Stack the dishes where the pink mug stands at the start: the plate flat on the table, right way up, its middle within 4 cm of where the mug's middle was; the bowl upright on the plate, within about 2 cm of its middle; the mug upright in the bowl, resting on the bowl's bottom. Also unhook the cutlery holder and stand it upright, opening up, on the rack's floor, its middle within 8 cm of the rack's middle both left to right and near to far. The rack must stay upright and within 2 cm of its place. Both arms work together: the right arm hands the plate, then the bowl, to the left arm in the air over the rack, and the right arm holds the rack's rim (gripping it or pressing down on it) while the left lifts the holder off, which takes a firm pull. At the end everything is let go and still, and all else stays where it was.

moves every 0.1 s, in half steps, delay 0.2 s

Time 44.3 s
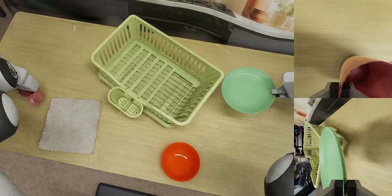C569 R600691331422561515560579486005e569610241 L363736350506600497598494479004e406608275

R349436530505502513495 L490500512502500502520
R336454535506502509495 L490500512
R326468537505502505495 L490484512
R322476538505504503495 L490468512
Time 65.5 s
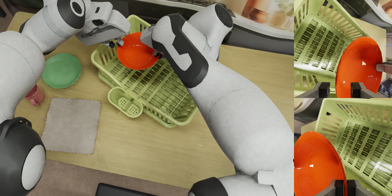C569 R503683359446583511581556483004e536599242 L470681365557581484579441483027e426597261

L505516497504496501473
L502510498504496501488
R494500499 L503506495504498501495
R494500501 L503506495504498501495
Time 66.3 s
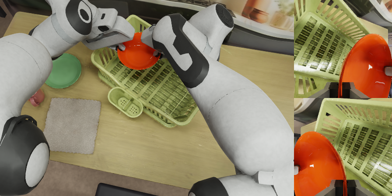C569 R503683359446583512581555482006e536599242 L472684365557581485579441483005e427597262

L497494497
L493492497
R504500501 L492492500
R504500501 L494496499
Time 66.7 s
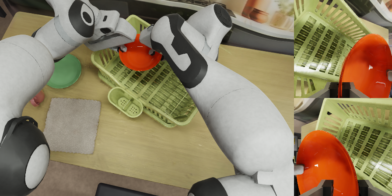C569 R502683359446583511581556483028e536599242 L473685364557581486579442483005e427597262

R504500501
R510490500
R518480498
R530460489502496500500
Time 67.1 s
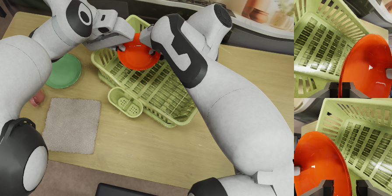C569 R502683360446583512581556483028e536599241 L472684364557581487580442483005e427597261

R541442481503492497500
R534458458510476490500 L487500505
R522480438517460484500 L471500508
R507512419523446475500 L430500517
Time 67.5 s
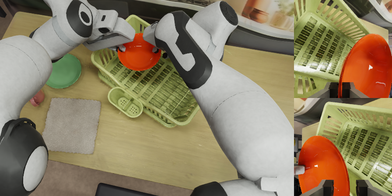C569 R506677359446583513582555485028e536597238 L472684364557581487579442483005e427597261

R498534404526438470500 L394500523
R495544399528436467507 L359500528
R492546397532434467507 L338500535
R494544397534434466507 L329500541
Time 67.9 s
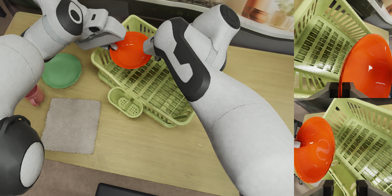C569 R506679349453587510588546515030e534594231 L459685366558581489579441483005e424597261

R494542397536434466500 L330502545497504503495
R496542396535434464505 L334508548495506503495
R496540396535432464500 L337514551495506503495
R498538402531436465505 L351540550495506503495
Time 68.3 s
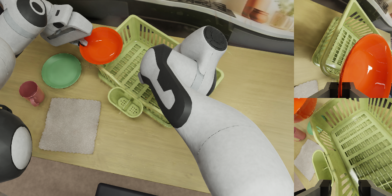C569 R504686336462592512583528548035e530591222 L432683370558581490579441484005e417599264

R499536408530440467500 L361564548495506503495
R501526428523452475500 L381604544495506503495
R502520444518464480500 L394632541493506504495
R505510464512476487500 L404650537493508504495
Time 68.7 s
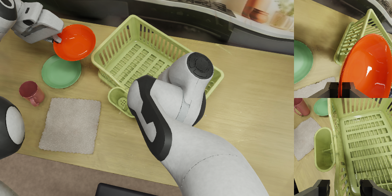C569 R502692324471594517568508573038e526589213 L410690375558581491579441484005e411605272

R504504479508486490500 L406658538495506505495
R504502489505490495500 L404660541497506507495
R502502491503492495500 L401660542497504507495
R501504494501492496500 L408650540497504507495
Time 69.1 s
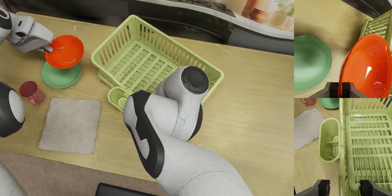C569 R503692321474595519563501578038e525588209 L397711377559580489579440484005e404616282

R501504494502494498500 L414644539499504506495
R499502496 L436624536499506506495
L452608533499506506495
L471586529499506506495
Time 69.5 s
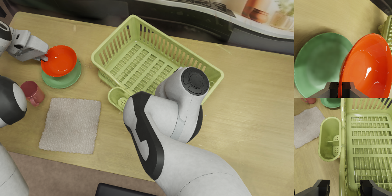C569 R503693320475595519561501579038e525588208 L384732380559580489579440484005e398629290

L485570524499504506495
L490552521497504507495
L494538518499504504495
L493526516499504504495
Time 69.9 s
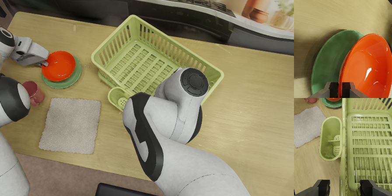C569 R503693320475595519560500580038e525588208 L382742381558580489579441484005e396637294

L493518516499504504495
L493508514499504504516
L494502511499504504516
L494502509497504505514
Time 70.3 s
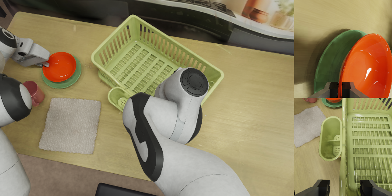C569 R503693320475595519560500580038e525588208 L382744382558581489579441483006e395639294

L495504507497504505500
L489490506497504505500
L483476506497504505500
L465450497496502509500
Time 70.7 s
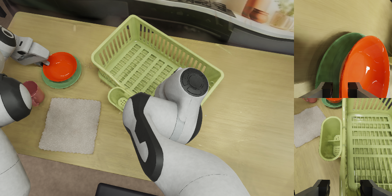C569 R503693320475595519560500580038e525588208 L381743383558581489579441483019e395639294

L450430488497504513500
L443422445498502529505
L442422402501502545505
L448426364505500560508
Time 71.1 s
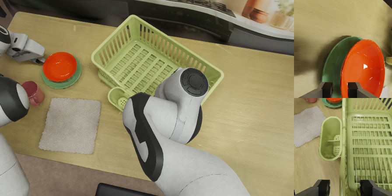C569 R503693320475595519560500580038e525588208 L375735383554584491582445481021e396633291

L459428339506502566505
L475430336507502564506
L482434338507502560500
L492450369506500546500
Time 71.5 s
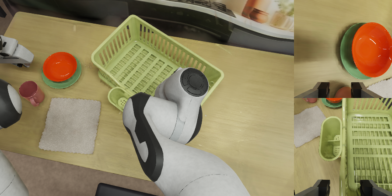C569 R503693320475595519560500580038e525588208 L364725367527596495594473479029e402616281

L499462400503498534500
L504478440503498522500
L504490469501498514500
L503496485500498510500
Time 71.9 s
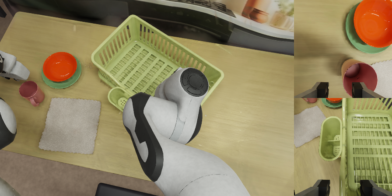C569 R503693320475595519560500580038e525588208 L362718352509600498597491478030e408602268

L499500494498498509500
L498500498497498507500
L496498501497498507500
L498498500499498506500
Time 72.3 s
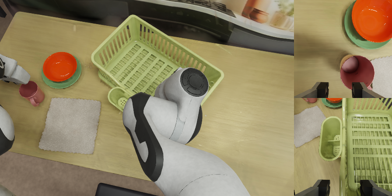C569 R503693320475595519560500580038e525588208 L363718350507600499597493478030e410600266

hold
hold
hold
hold
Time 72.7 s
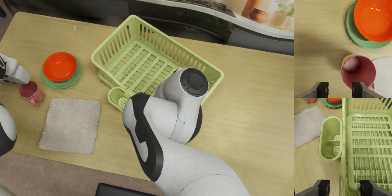C569 R503693320475595519560500580038e525588208 L363718350504600498598495479030e410600266

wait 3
L502518500
L502536500
L504566499
L507592503
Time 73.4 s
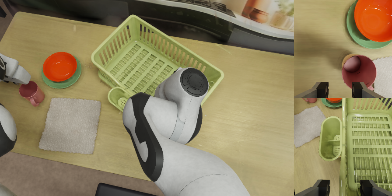C569 R503693320475595519560500580038e525588208 L363719349504600499598496479030e410601266

L508598507
L504596509
L498576511
L494556511
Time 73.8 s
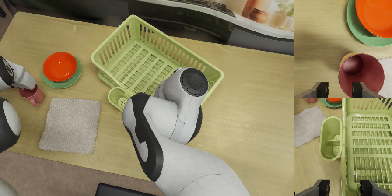C569 R503693320475595519560500580038e525588208 L364730348503600498598497480030e410603270

L492536512
L493522514
L493514516503502495500
L493512516503502495500
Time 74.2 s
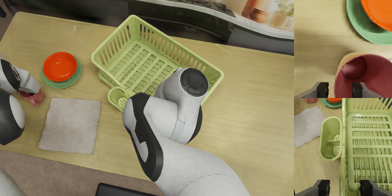C569 R503693320475595519560500580038e525588208 L364735347502600497598497480030e409606274

L495512515501502496500
L495512513
L494512511
L497508507
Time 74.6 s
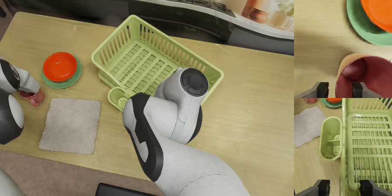C569 R503693320475595519560500580038e525588208 L364736348503600498598496479030e409607274

L499504504
hold
L502496498
L503496495
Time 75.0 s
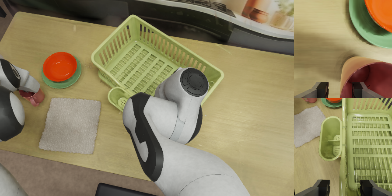C569 R503693320475595519560500580038e525588208 L363737350504600498598496479030e408608276

L503496495
L503496495
L503496495
L502496498
L502496498
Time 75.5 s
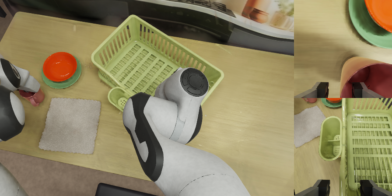C569 R503693320475595519560500580038e525588208 L363737350504600498598496479030e408608276

L502494498
L502494498502500500469
L500496498502500500469
L502496498500500500485
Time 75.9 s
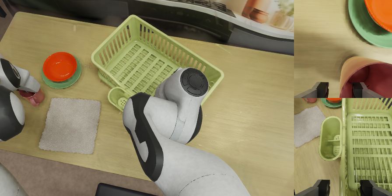C569 R503693320475595519560500580038e525588208 L364737350504600498598496479015e408608276

hold
hold
hold
L502484500
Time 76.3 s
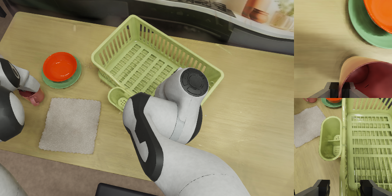C569 R503693320475595519560500580038e525588208 L364737350504600498598495479004e408607275

L504470499
L507430505
L508396509
L520384526
L532386544
L558422580
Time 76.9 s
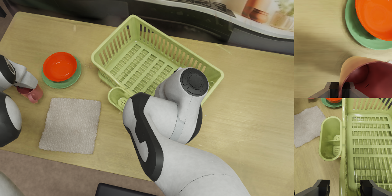C569 R503693320475595519560500580038e525588208 L365725351506600499597494478004e410604271

L576460607
L590496632497498505496
L593518650495498505496
L574552638495496505496
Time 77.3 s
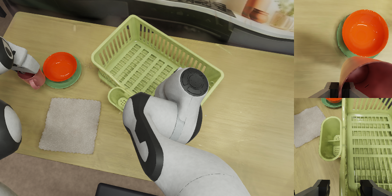C569 R503693320475595519560500580038e525588208 L376713363507600500597493477004e413602269

L554576619495496505496
L525600580495496505496
L505614552497496505496
L495604536499494504496
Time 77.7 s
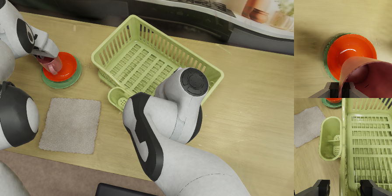C569 R503693320475595519560500580038e525588208 L388718378506600499597494476004e416609278

L492590530501494504496
L494566528503496503496
L496548528505496503496
L496532528505496503496
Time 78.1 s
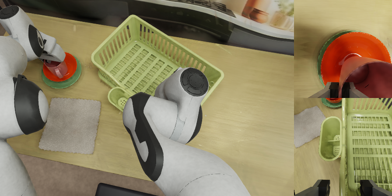C569 R503693320475595519560500580038e525588208 L388731379506600496597494477004e416616285

L497522525505496503496
L497510523505496503523
L497504523504496501523
L496506521504496501519
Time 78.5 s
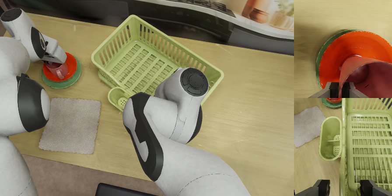C569 R503693320475595519560500580038e525588208 L387733380505600496597494477008e416618286

L497508517
L499494515
L499476515
L508444507504498501500
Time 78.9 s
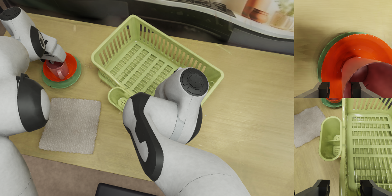C569 R503693320475595519560500580038e525588208 L387732381505600497597494477027e416617286

L518414496502500500500
L558416465504508499500
L595428437506514499500
R497518503 L631450407507520496500
